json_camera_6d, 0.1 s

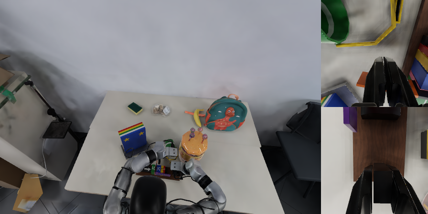R 101 398 982, -44 54 72, 12 -76 64, 14. L 14 310 1013, 10 57 81, -2 82 -57, 0. Camera 1030, 3 -64 -77
{"right": {"position": [0.101, 0.398, 0.982], "rotation": [-0.892, -0.366, -0.265, 0.121, -0.759, 0.640], "gripper": 0.014}, "left": {"position": [0.014, 0.310, 1.013], "rotation": [0.995, -0.041, -0.090, -0.018, 0.819, -0.573], "gripper": 0.000}}

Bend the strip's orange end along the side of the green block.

{"right": {"position": [0.103, 0.407, 0.983], "rotation": [-0.894, -0.376, -0.244, 0.128, -0.736, 0.665], "gripper": 0.000}, "left": {"position": [-0.011, 0.294, 1.019], "rotation": [0.996, -0.054, -0.070, 0.006, 0.836, -0.549], "gripper": 0.000}}
